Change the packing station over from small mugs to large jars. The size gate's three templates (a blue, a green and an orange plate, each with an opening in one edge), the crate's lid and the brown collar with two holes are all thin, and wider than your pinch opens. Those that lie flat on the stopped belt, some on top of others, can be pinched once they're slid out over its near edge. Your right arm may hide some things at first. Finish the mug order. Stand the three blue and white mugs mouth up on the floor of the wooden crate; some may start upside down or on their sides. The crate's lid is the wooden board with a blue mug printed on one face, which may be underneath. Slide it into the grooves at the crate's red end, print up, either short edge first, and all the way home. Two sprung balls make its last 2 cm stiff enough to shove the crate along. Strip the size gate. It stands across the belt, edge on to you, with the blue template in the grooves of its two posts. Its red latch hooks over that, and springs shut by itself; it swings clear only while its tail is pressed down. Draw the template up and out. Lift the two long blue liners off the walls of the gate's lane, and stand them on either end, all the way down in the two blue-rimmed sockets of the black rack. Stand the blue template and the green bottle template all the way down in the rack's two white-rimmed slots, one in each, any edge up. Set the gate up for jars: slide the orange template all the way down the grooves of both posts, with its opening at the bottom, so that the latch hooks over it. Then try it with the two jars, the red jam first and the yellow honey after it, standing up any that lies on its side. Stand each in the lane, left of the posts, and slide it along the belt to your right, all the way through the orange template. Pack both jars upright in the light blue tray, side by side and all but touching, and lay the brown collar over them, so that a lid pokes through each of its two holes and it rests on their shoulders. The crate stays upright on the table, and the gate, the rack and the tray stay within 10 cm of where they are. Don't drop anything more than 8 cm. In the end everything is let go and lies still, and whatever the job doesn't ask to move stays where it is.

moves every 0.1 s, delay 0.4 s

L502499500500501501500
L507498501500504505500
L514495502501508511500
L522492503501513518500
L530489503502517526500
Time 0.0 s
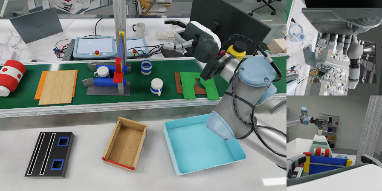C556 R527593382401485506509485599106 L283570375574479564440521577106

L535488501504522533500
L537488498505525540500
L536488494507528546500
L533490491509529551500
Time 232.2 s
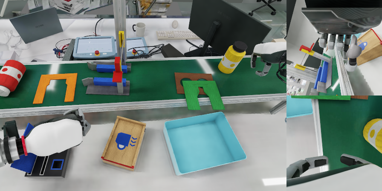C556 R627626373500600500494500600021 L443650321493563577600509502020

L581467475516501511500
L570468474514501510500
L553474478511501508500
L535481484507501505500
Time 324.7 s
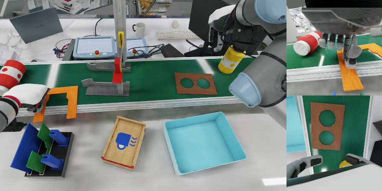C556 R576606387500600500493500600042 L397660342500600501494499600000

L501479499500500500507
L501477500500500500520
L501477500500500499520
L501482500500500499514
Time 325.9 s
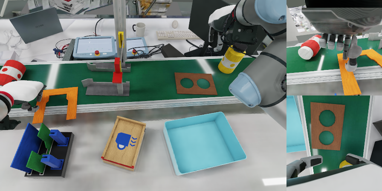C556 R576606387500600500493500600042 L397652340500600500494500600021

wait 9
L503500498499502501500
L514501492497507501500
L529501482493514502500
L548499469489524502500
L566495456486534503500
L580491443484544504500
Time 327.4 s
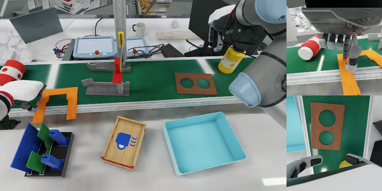C556 R576606387500600500493500600042 L397651340500600500494500600021

L589484432485553505500
L594477423487561505500
L594469417491566504500
L589463414495569503500
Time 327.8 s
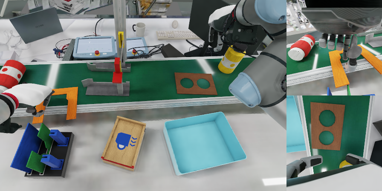C556 R576606387500600500493500600042 L407652333497600492511509599021

L582458414499568502500
L572457418502565500500
L560458426504558499500
L548463438505549498500
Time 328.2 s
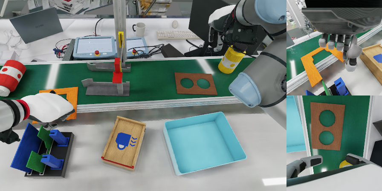C556 R576606387500600500493500600042 L428648316487598483554521581021

L534471453505536497500
L522480469504524498500
L513488482502514498500
L507493490501507499500
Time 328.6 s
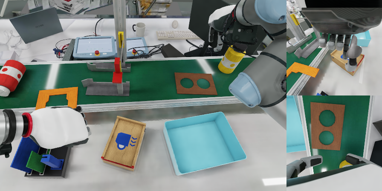C556 R576606387500600500493500600042 L446638296479597492588522541021

L504496495501503499500
L502497498
L501497499
hold
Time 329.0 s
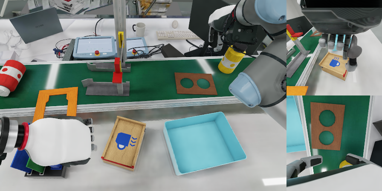C556 R576606387500600500493500600042 L452633287480598500596520520021

hold
hold
hold
hold
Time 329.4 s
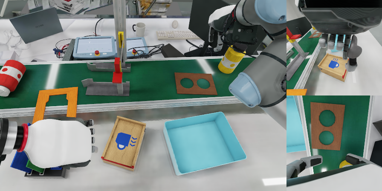C556 R576606387500600500493500600042 L453633286480598501596519518021

L499502501
L498505505502501502500
L496510510504502504500
L493516517507504507500
L489523523511505510500
L485528529514507513500
L481532534517509516500
L477536538519510519500
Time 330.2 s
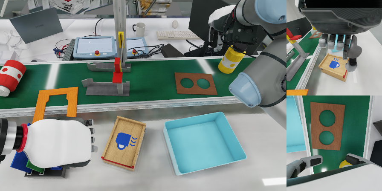C556 R576606387500600500493500600043 L453633287480598504596520518021

L473538540521513523500
L470539542523515526500
L467538542524518529500
L466536542524520532500
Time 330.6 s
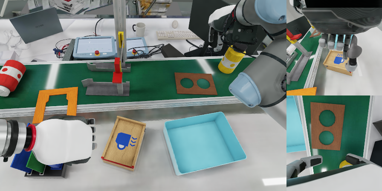C556 R576606387500600500493500600043 L450639294471594516595527515021

L465534540524522535500
L466531538524524537500
L469527535523527539500
L472523531522529541500
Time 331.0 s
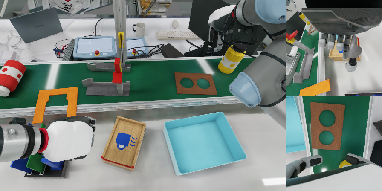C556 R576606387500600500493500600043 L443647304456582537590543511021

L476519527520530542500
L481516523519531542500
L487513519517531542500
L492511515515530541500
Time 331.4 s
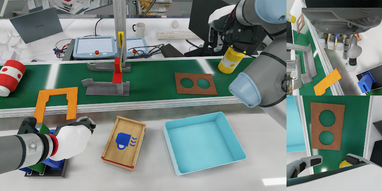C556 R576606387500600500493500600043 L435655314445557562575566506021

L496509511513529539500
L500508508512528537500
L503507505510526534500
L505507503508524531500
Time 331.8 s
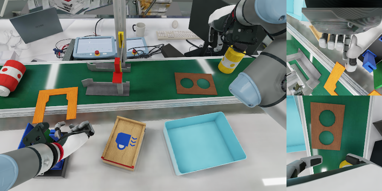C556 R576606387500600500493500600043 L430659320451522584546589503021

L506506501507520526500
L506506500505516521500
L504505499503512515500
L503504499502507510500
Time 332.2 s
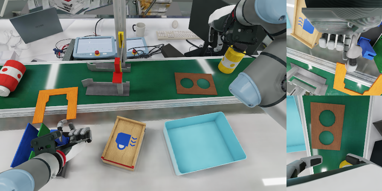C556 R576606387500600500493500600043 L430660322466503594522597505021

L501503499501504506500
L500503500500502504500
L500503500
L500503500
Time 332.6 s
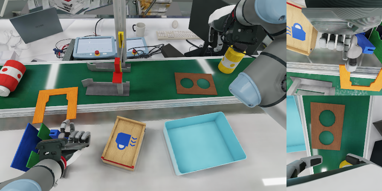C556 R576606387500600500493500600043 L431661322481493598505600508021

hold
hold
hold
hold
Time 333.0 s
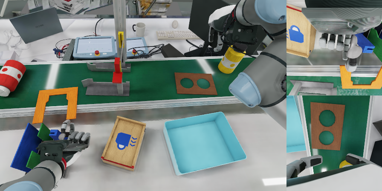C556 R576606387500600500493500600043 L431661322483491598501600509021

hold
hold
L499499506
L498498512500501499500
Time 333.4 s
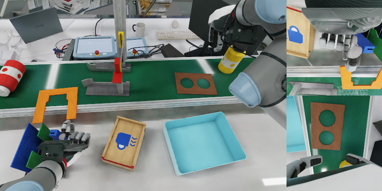C556 R576606387500600500493500600043 L432662322484492598500600508021

L497497515
L497497519
L496497520
L496497520
L497497517
L497497516
L497498514
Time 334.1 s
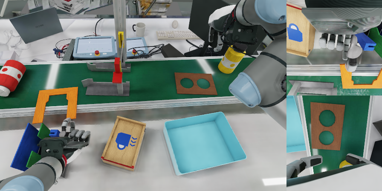C556 R576606387500600500493500600043 L431662325484492598501600508021

L497498513
L498498513
L498498509
L499498505
